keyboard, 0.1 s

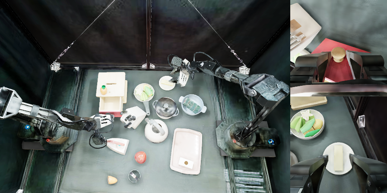R 139 926 529, -64 75 19, 28 0 96, 41. L -196 954 301, 40 84 37, -90 43 -1, 26. Camera 1015, -1 91 40, 100 1 0

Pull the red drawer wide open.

L> s3 x26
